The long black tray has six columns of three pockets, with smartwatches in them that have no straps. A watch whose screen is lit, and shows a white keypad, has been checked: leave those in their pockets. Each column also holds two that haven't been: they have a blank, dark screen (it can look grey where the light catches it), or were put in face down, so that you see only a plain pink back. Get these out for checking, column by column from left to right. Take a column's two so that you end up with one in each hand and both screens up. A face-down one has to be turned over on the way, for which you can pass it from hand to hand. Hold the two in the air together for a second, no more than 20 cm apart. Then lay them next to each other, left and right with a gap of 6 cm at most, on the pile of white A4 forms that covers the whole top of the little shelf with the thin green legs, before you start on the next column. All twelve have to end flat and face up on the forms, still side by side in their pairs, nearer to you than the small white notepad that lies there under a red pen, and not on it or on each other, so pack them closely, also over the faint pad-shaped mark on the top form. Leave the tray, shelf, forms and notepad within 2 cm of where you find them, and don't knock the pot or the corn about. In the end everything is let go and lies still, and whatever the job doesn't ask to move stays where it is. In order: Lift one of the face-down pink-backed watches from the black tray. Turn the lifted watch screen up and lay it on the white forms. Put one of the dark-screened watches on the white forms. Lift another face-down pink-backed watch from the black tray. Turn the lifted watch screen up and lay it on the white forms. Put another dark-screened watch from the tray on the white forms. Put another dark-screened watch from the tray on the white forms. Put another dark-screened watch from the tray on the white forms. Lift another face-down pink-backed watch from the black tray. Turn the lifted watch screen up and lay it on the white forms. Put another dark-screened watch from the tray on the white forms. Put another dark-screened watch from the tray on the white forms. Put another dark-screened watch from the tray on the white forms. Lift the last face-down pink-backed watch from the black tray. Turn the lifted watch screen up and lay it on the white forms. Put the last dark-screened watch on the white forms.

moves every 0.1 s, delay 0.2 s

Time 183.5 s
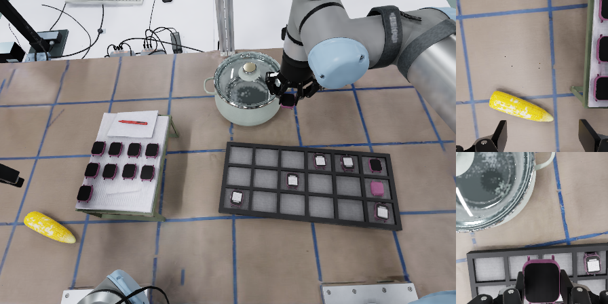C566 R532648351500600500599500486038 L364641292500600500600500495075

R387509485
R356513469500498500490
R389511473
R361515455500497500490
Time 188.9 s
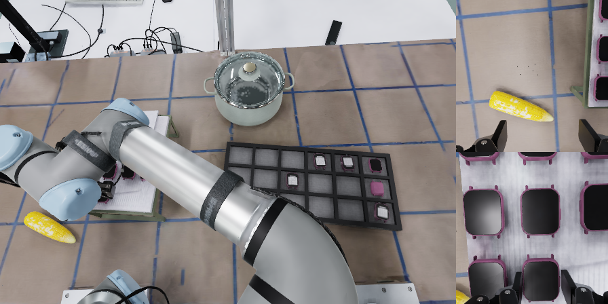C566 R407670293500600500600500494043 L364641292500600500600500495075

R519452501500500500506
R528452502500500500506
R525463501
R519476501
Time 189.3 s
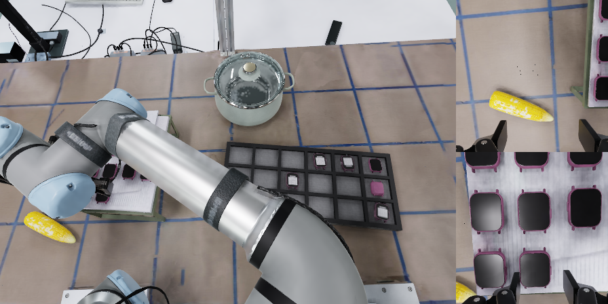C566 R409662293500600500600500494048 L364641292500600500600500495075

R512487500
R506494500
R503497500
R502498500
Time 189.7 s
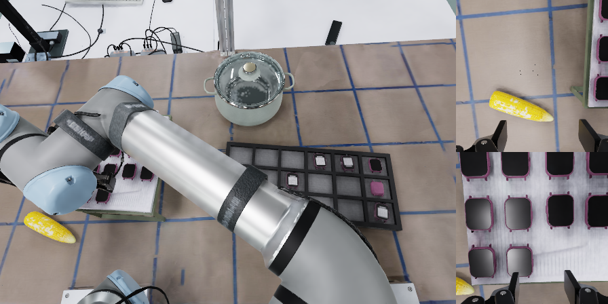C566 R414655293500600501600500494049 L364641292500600500600500495075

hold
hold
hold
hold
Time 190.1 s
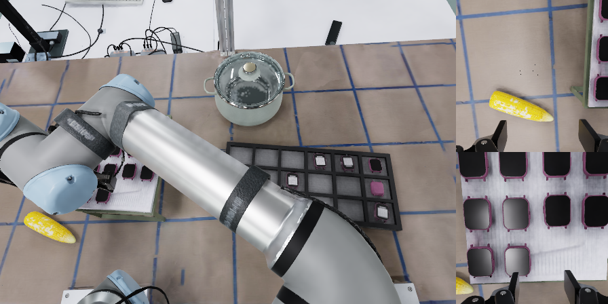C566 R415654293500600500600500494049 L364641292500600500600500495075

hold
R503501505
R516503520
R537506543
R565510569
R596515593500501500500
R583513578
R609517588
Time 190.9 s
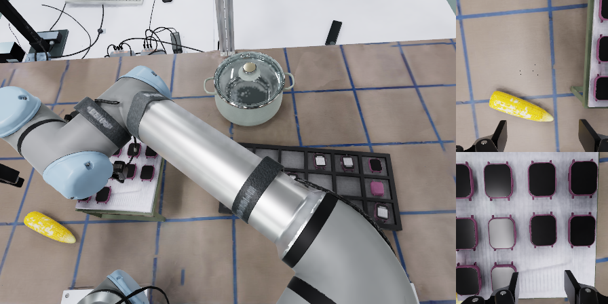C566 R423655302500600500600500494049 L364641292500600500600500495075

R583513564
R615517575
R590514555
R627519565500501500500
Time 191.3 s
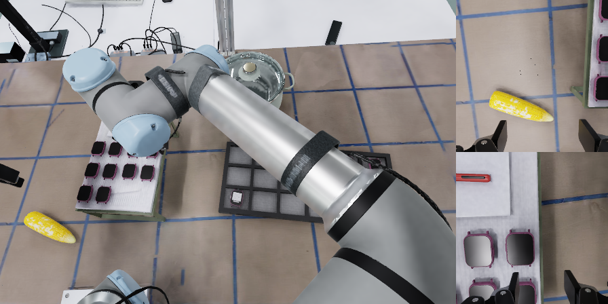C566 R446659322500600500600500493049 L364641292500600500600500495075

R600515548
R639522552
R609517537
R647524536500501500500
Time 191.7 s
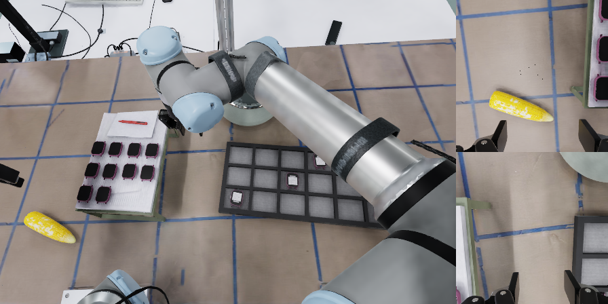C566 R472663337500600500600500492049 L364641292500600500600500495075

R614519524
R649526518
R615520510
R647527499500501500500
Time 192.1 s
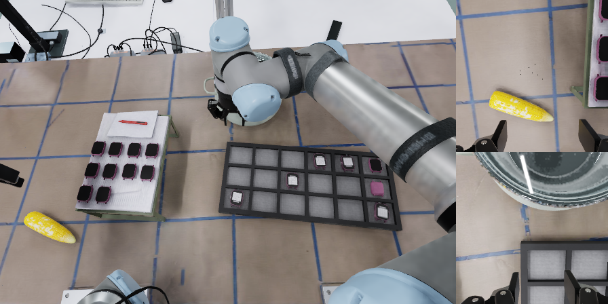C566 R503668346500600500600500492049 L364641292500600500600500495075

R613521495
R640528481
R606522481
R628529465500501500500
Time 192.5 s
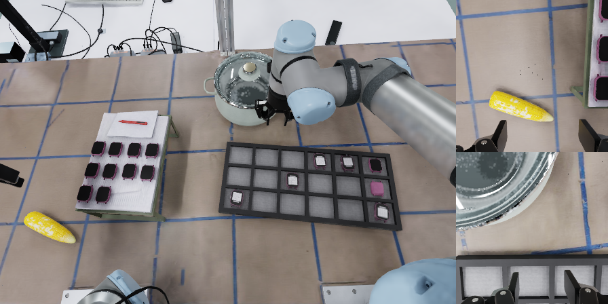C566 R534673348500600500600500491049 L364641292500600500600500495075

R596522470
R613528453
R619532437500502500500
R596527445
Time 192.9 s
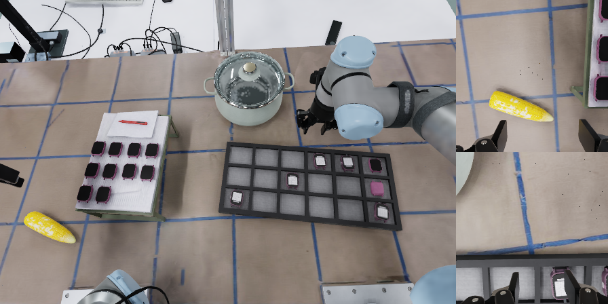C566 R563679342500600500600500490049 L364641292500600500600500495075

R596530433
R587531426
R581531421
R570530422
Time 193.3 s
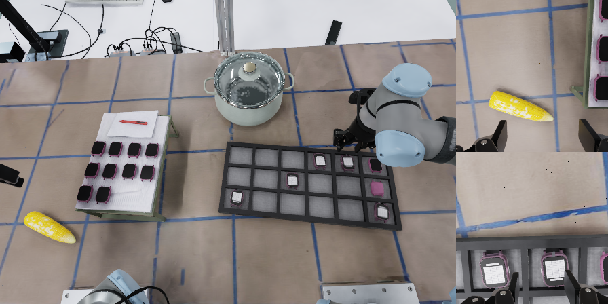C566 R588686328500600500599500489049 L364641292500600500600500495075

R554526431
R537520447501501500500
R522513465
R512508480
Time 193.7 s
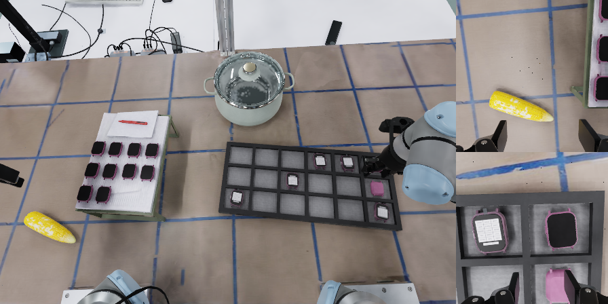C566 R606693310500600500599500489049 L364641292500600500600500495075

R506504490
R503502496
R501501498
hold
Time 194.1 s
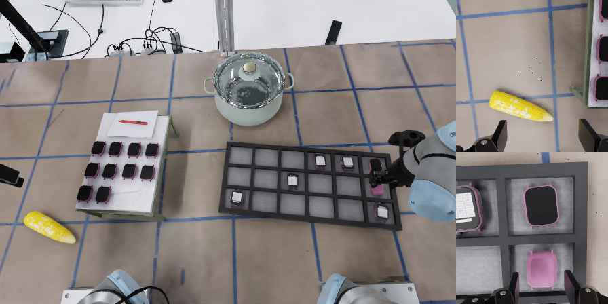C566 R610695304500600500599500488049 L364641292500600500600500495075

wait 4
L503501500500500499500
L511505501499502496500
L523510502497503491500
L540516502494505485500
L557520502491507478500
L574521500488508472500
